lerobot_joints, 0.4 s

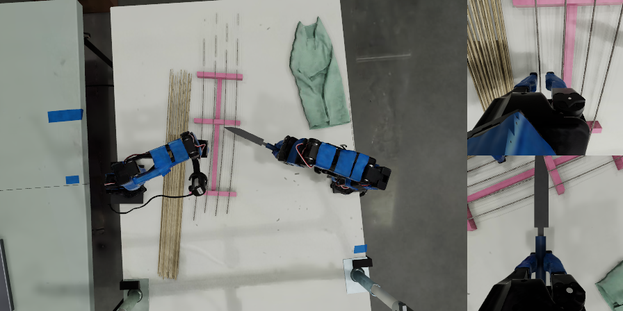R joints 24 -11 8 76 -92, 86 -111 110, 11 28 -95, 90 -44 -3, 15. L joints -24 14 2 74 -26, 87 109 46, 1 -3 -100, -10 -99 3, 17. Camera 27 24 809, 6 -1 -100, -2 -100 1
{"right_j1.pos": 23.6, "right_j2.pos": -11.0, "right_j3.pos": 8.2, "right_j4.pos": 75.8, "right_j5.pos": -92.4, "right_grip.pos": 13, "left_j1.pos": -24.2, "left_j2.pos": 14.1, "left_j3.pos": 1.5, "left_j4.pos": 73.7, "left_j5.pos": -26.0, "left_grip.pos": 15}

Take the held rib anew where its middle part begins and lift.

{"right_j1.pos": 23.6, "right_j2.pos": -11.0, "right_j3.pos": 8.2, "right_j4.pos": 75.8, "right_j5.pos": -92.4, "right_grip.pos": 0, "left_j1.pos": -27.0, "left_j2.pos": 17.7, "left_j3.pos": 0.8, "left_j4.pos": 71.1, "left_j5.pos": -27.8, "left_grip.pos": 16}
